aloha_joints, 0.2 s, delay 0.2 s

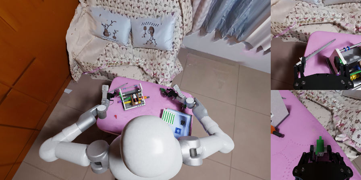R joints 14 59 -43 -81 47 1 21, 488 -277 88, 67 54 -51, 62 -78 0, 32. L joints -46 71 74 -124 -89 13 45, 468 230 219, 81 -11 -58, -14 -99 -1, 69. Camera 46 33 1262, 37 -1 -93, -7 -100 -2
[-0.798, 1.246, 1.289, -2.172, -1.545, 0.225, 0.794, 0.99, 0.240, 1.024, -0.751, -1.420, 0.824, 0.011, 0.375, 0.46]

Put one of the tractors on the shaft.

[-0.798, 1.246, 1.289, -2.172, -1.545, 0.225, 0.794, 1.00, 0.299, 0.921, -0.783, -1.301, 0.774, 0.000, 0.397, 0.45]
